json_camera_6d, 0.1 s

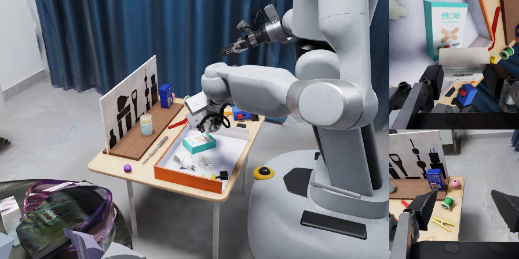R 106 -293 1545, -86 31 40, 26 -42 87, 73. L 39 -18 1305, -10 34 93, -49 -83 25, 48. Camera 756, -1 -86 -51
{"right": {"position": [0.106, -0.293, 1.545], "rotation": [-0.434, -0.856, -0.280, 0.256, -0.415, 0.873], "gripper": 0.073}, "left": {"position": [0.039, -0.018, 1.305], "rotation": [-0.865, 0.434, -0.252, -0.492, -0.833, 0.255], "gripper": 0.048}}

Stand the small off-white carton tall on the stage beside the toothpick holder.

{"right": {"position": [0.105, -0.294, 1.545], "rotation": [-0.434, -0.856, -0.280, 0.256, -0.416, 0.873], "gripper": 0.074}, "left": {"position": [0.025, -0.025, 1.304], "rotation": [-0.926, 0.290, -0.244, -0.347, -0.906, 0.242], "gripper": 0.041}}
